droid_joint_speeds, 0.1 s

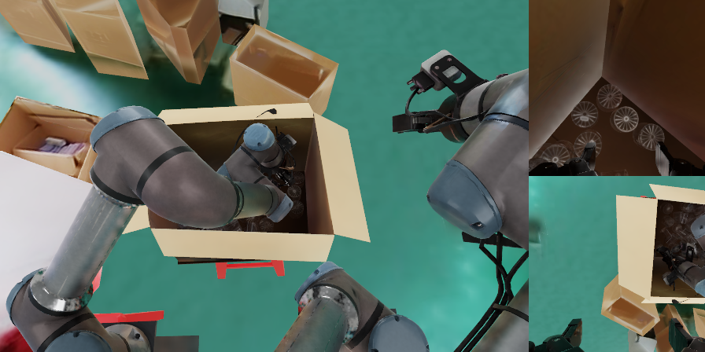R joints 46 -128 111 -94 -71 -41, 367 -350 775, 47 0 -89, -1 100 0, 87. L joints 43 -37 99 -166 -99 -175, 531 -135 204, 4 -26 -96, -80 -59 13, 63. Camera 38 -48 1312, 41 -2 -91, -5 -100 0

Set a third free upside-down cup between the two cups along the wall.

done
